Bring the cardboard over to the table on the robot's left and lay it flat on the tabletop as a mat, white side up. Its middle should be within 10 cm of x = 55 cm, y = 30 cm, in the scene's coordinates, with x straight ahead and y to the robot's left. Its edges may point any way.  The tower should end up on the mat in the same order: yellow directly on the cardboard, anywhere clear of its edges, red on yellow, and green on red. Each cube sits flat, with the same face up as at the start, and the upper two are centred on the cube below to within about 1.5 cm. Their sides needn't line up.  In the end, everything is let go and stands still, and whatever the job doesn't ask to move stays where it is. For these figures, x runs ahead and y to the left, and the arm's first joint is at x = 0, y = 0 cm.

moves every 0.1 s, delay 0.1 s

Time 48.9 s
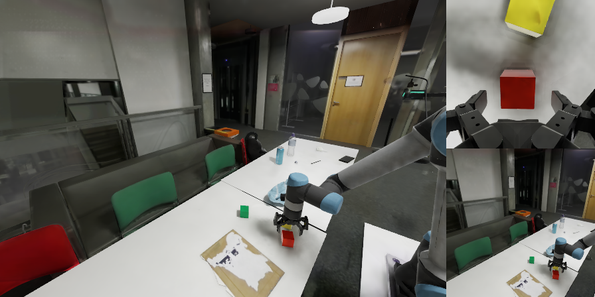C522 R576667394500600499598500480085

hold
hold
hold
hold
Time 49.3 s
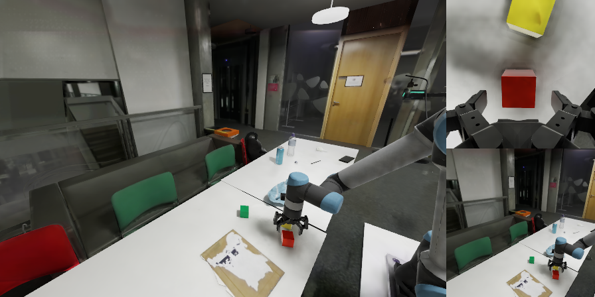C522 R575667394500600500598500480085

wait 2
R504501517500507500500
R515502553500521500500
R528502588500535500500
R534503597500539500500
R530503579500531500500
R522503553500521500500
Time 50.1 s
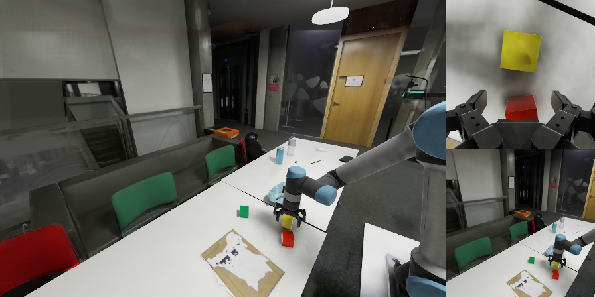C522 R580667410500600500591500459085

R514503529499512500500
R507502514499506499500
R504502507
R502502503
